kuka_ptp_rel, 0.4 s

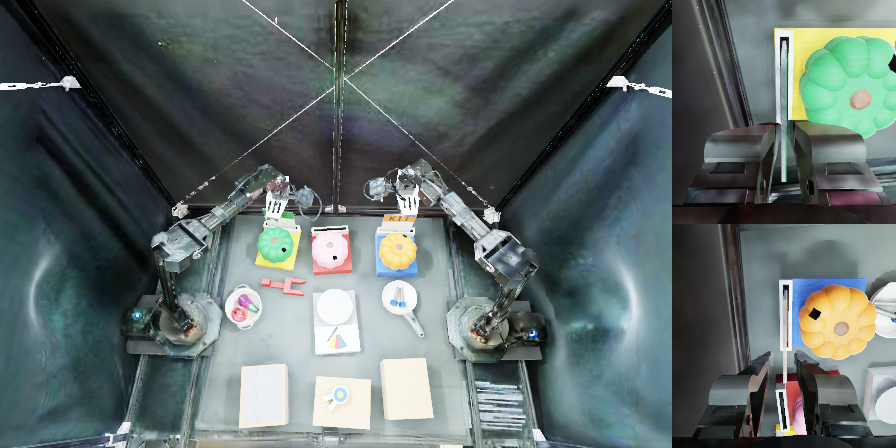R joints -53 11 -13 1 90 -52, 330 -211 232, 2 2 -100, -100 0 -2, 19. L joints 50 19 -12 1 83 57, 353 195 160, 1 3 -100, -99 12 0, 4. Camera -227 4 1244, 44 0 -90, 1 -100 1

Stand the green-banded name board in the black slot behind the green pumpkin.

R: GRIP(19.8)
L: PTP_REL {A1 0.16, A2 -0.63, A3 -0.13, A4 0.03, A5 0.28, A6 0.65}
L: GRIP(19.5)
